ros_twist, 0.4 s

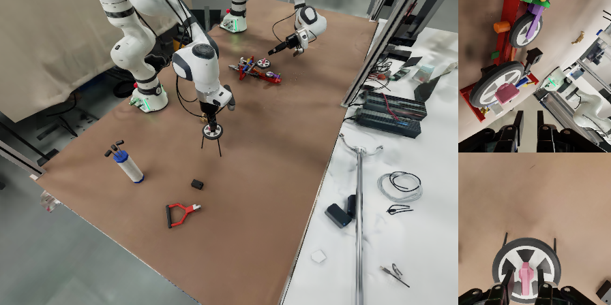R 477 -631 157, 0 0 -100, 69 -72 0, 33. L 462 70 142, -63 -70 -33, 37 -65 66, 20. Camera 855 -1124 852, -29 49 -82, 87 49 -2

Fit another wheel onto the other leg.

right_twist: {linear: {x: 0.001, y: -0.001, z: -0.001}, angular: {x: 0.00, y: 0.00, z: 0.00}}
right_gripper: {position: 0.030}
left_twist: {linear: {x: 0.000, y: 0.000, z: 0.000}, angular: {x: 0.00, y: 0.00, z: 0.00}}
left_gripper: {position: 0.019}
